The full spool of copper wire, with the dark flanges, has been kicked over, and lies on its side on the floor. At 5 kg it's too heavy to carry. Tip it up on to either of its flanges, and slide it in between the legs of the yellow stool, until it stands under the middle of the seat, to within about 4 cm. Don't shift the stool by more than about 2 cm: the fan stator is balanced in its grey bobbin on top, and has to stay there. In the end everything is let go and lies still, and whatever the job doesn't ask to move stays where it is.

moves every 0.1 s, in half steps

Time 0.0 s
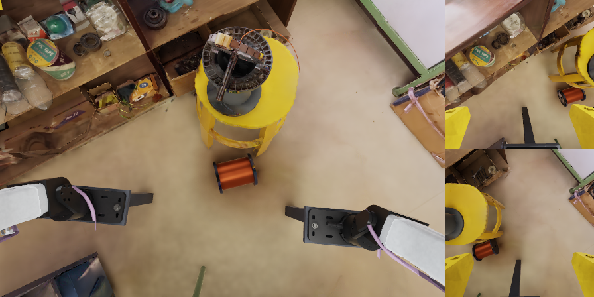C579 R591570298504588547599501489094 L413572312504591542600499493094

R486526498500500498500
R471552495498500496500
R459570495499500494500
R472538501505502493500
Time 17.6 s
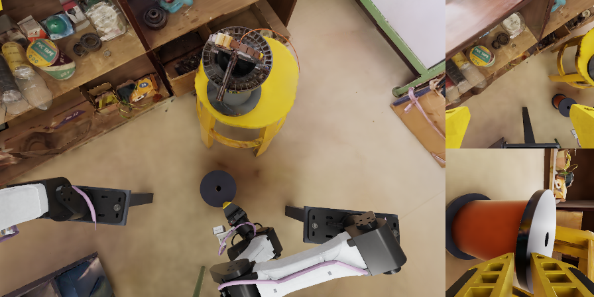C579 R502728238442547567478412542021 L413572312504591542600499493094

R506502483501498492517
R506502469504496483506
R497504462507494471500
R483500458506494463500
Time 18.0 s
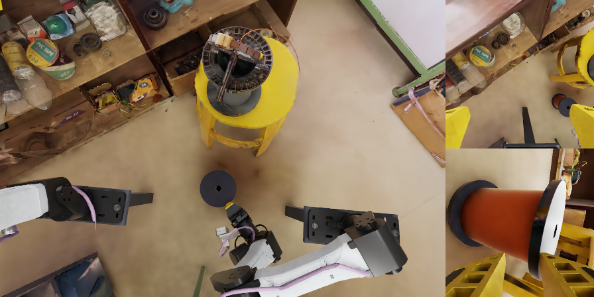C579 R505730236447550568468413539032 L413572312504591542600499493094

R471504459505494455500
R471512463504492449500
R476520471503490443500
R483526478505490439500
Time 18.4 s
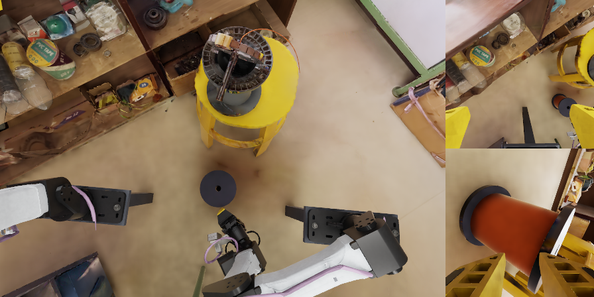C579 R500732232456558569451420536032 L413572312504591542600499493094

R482528484506488437500
R479526491506488435500
R477528497506488435500
R484530504506488431500
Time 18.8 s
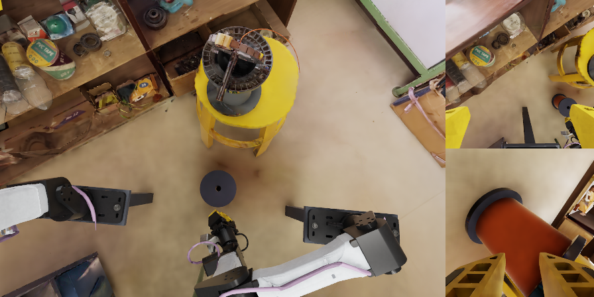C579 R493735230470564570433433533032 L413572312504591542600499493094

R497534512507488429500
R516538518507486427500
R534532518506488437500
R538526517505488439500
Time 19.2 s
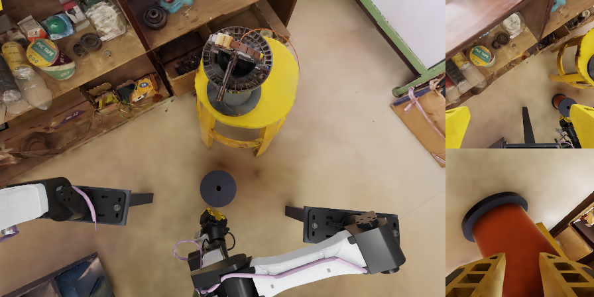C579 R490740232483567572419449529032 L413572312504591542600499493094

R532522516503488445500
R520520514502490449500
R517514510501492458500
R521512509501492458500
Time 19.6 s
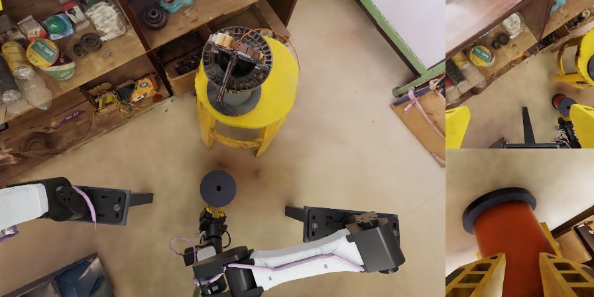C579 R489742234493567574411462526032 L413572312504591542600499493094

R526510511502492453500
R526512515502492451500
R526508515501492456500
R530504510500494464500
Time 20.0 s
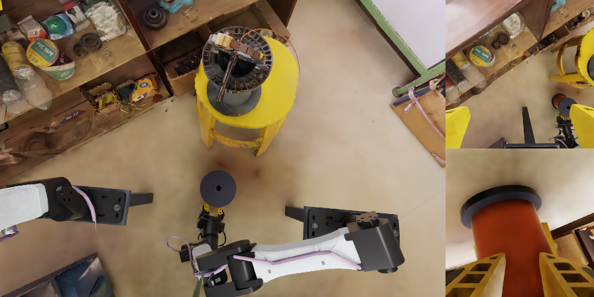C579 R489743237500566575407473524032 L413572312504591542600499493094

R529502503498494470500
R524502497495494478500
R520504498496496482500
R518504496494496485500
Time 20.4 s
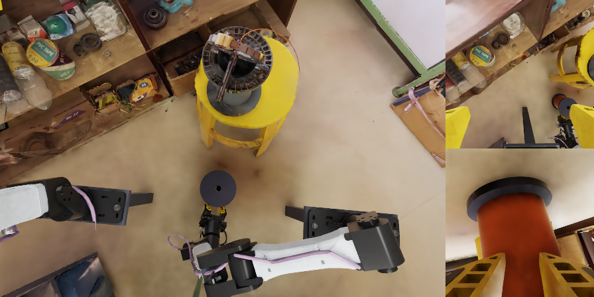C579 R492743237504565576405479523032 L413572312504591542600499493094

R505502495495496489500
R503500496495498493500
hold
hold
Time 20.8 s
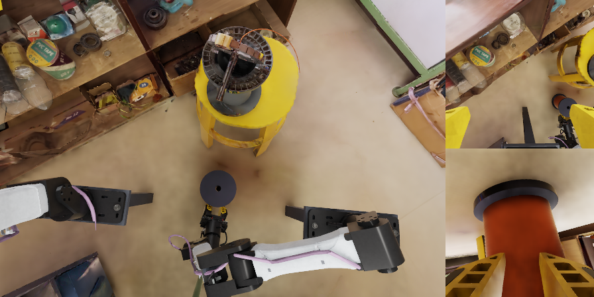C579 R493744237506566574404484522032 L413572312504591542600499493094

R496496499
R494496499
R492496499
R492496499
R492496499
R492496499
R488502503500498502500
R483510510498496500500
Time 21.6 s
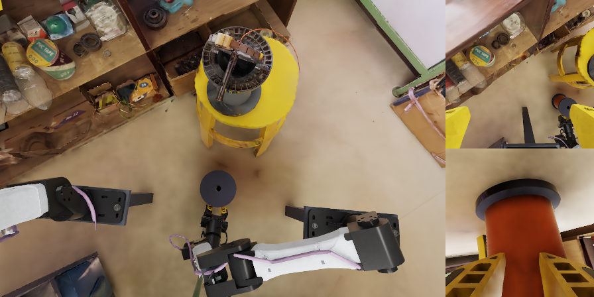C579 R493744237506567574404485522032 L413572312504591542600499493094

R490506517500496500500
R503504526504498498500
R533492536515498490500
R548478546524496483500
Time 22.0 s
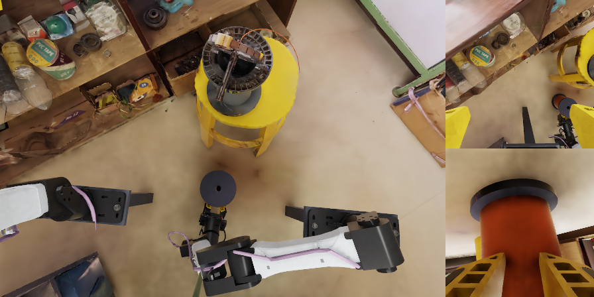C579 R492745238506568573403486522032 L413572312504591542600499493094

R561470557530496478500
R575462565535496474500
R577460567537496471500
R579458569539496469500
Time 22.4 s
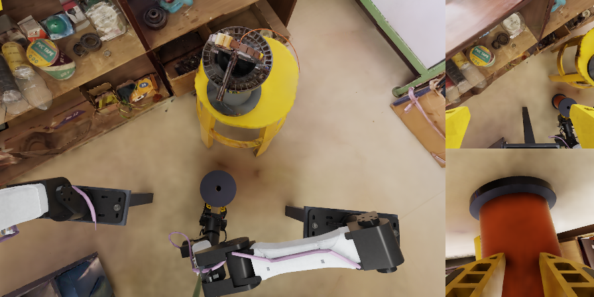C579 R492744238505567574403485521032 L413572312504591542600499493094

R581460573538496467500
R584460576538496467500
R584460578538496467500
R587460582540498465500
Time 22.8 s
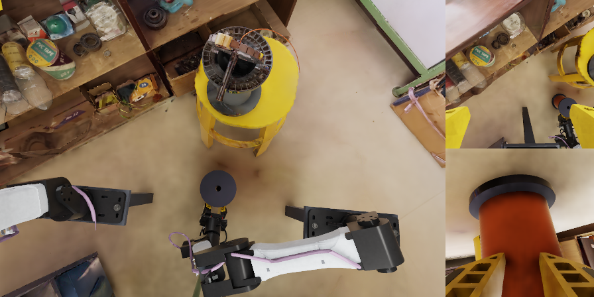C579 R492743238504567574404484521032 L413572312504591542600499493094

R589460586540498463500
R592458589542498463500
R592456595542500463500
R595454599543500460500
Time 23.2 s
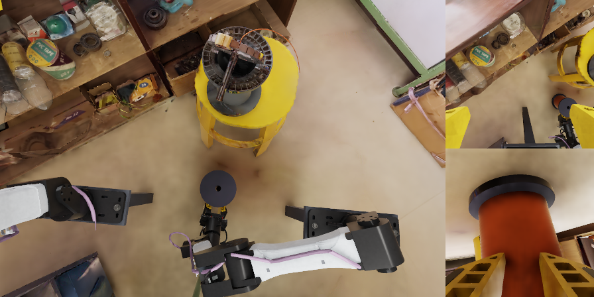C579 R492743238504568574404483521032 L413572312504591542600499493094

R595456599543500460500
R595456599543500460500
R595454603545500460500
R598454605545500460500
R597454603545500460500
R595454603545500460500
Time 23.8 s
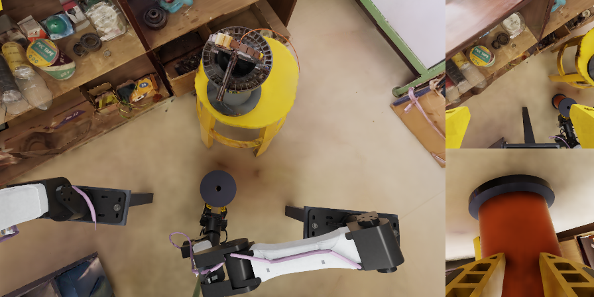C579 R492743238504568574404483521033 L413572312504591542600499493094

R597454603545500460500
R597454603545500460500
R597454603545500460500
R595454603545502460500
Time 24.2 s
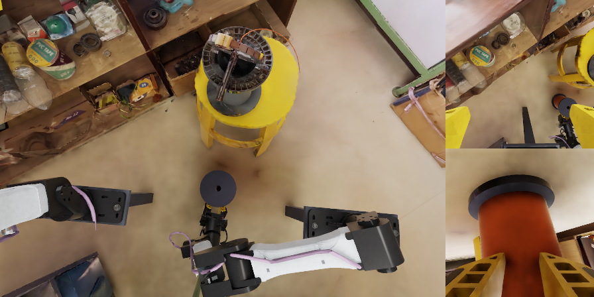C579 R492743238504568573404483521033 L413572312504591542600499493094

R597454603545502458500
R595454603545500458500
R597454603545500458500
R597454603545500458500
R597454603545500458500
R597454603545500458500
R500500500500500500500
hold
R505498505
R507498509
R509514505499496492500
R510530503494490487500
R516526512496492486500
R529522523500494486500
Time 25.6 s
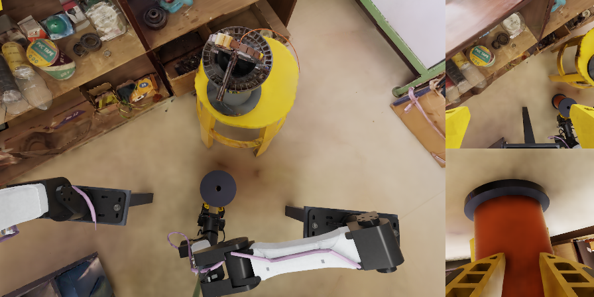C579 R490744238503569572403485518033 L413572312504591542600499493094

R549506540512498484500
R562492559524498481500
R569480568530500478500
R574468578535498476500
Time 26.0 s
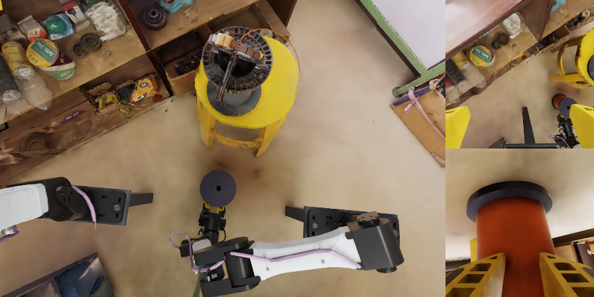C579 R491744238503570571403486518033 L413572312504591542600499493094

R575466582537498475500
R577462585541498471500
R579462587540498469500
R579462589542500469500
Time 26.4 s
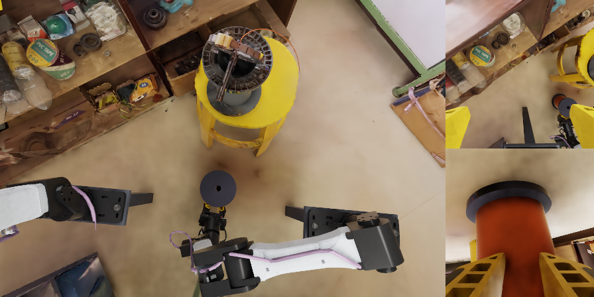C579 R491744238502570571403484518033 L413572312504591542600499493094

R580460593542500469500
R580458597544500466500
R583458603544502466500
R584456607544502466500
R586454612546504466500
R586454610546504466500
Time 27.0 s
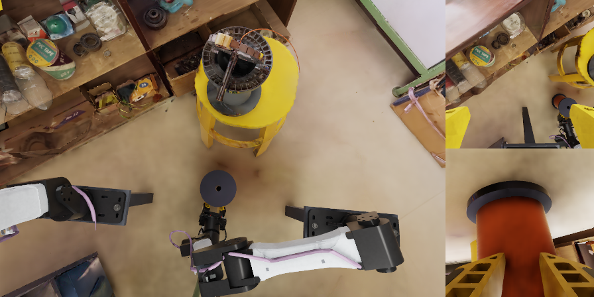C579 R491744238502571571403484519033 L413572312504591542600499493094

R586454610546502466500
R586454612548502466500
R584454611548502466500
R584456613548504466500
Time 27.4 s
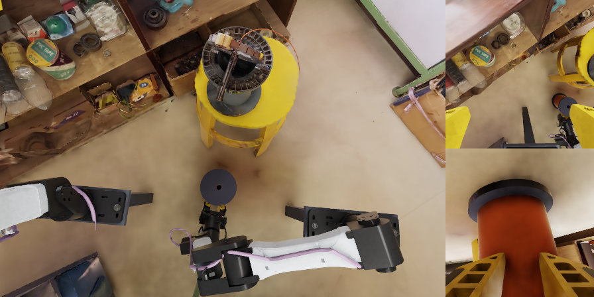C579 R492743240504571571403485520033 L413572312504591542600499493094

R584456611546502466500
R585456615546504466500
R582456611546502466500
R582456613546502466500
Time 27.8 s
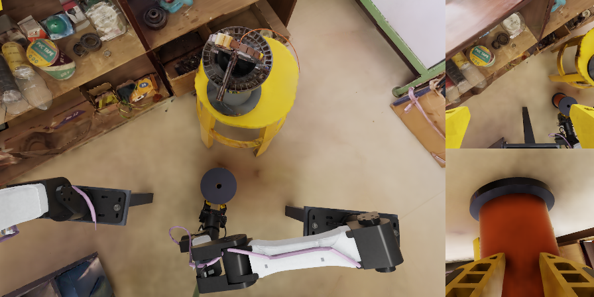C579 R492743241506571571404485522033 L413572312504591542600499493094

R583456615546504466500
R582456613546502466500
R580456613546504466500
R581456615546504468500
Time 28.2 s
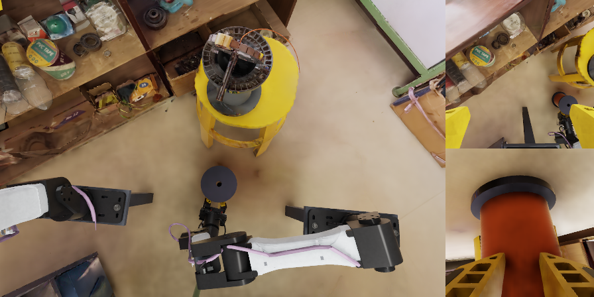C579 R492743243508570571404486524033 L413572312504591542600499493094

R583456615546506468500
R582456613546504468500
R585456615546504468500
R584458611546504466500
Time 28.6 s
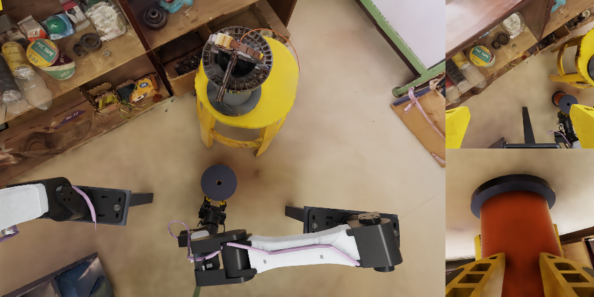C579 R492742244509570571404486526033 L413572312504591542600499493094

R586458612546504466500
R586458610546504466500
R590458606546502466500
R588458608546502466500
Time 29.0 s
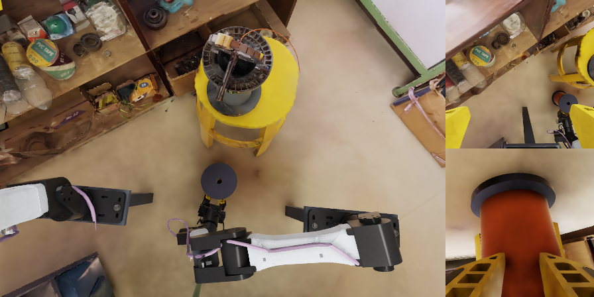C579 R492742246510570571405486527033 L413572312504591542600499493094

R588458612546504466500
R590460610546502466500
R590460606546502466500
R590460608546502466500
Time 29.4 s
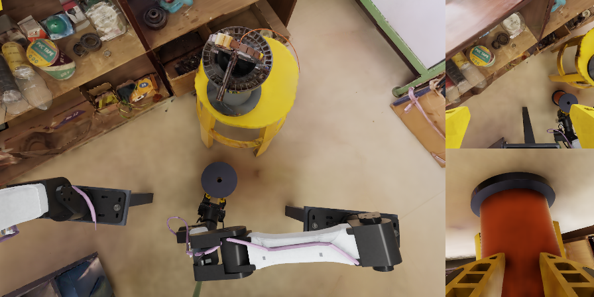C579 R492742247511570571405486528033 L413572312504591542600499493094

R590460608546502466500
R590460606546502466500
R592460608546502466500
R592460606546502466500
